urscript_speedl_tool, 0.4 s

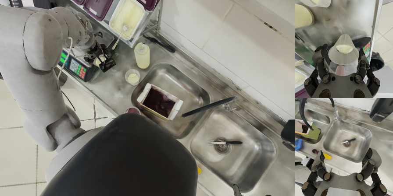R 407 694 -245, 24 58 78, 95 0 -30, 121. L -232 769 322, 10 99 -6, -80 4 -60, 85. Camera 936, 0 99 17, 100 0 0

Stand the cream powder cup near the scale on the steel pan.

speedl(in_tool([0.000, 0.000, 0.000, 0.00, 0.00, 0.00]), a=5) # right
rq_move(0) # right
speedl(in_tool([0.013, 0.030, -0.052, 0.00, 0.00, 0.00]), a=5) # left
rq_move(119) # left
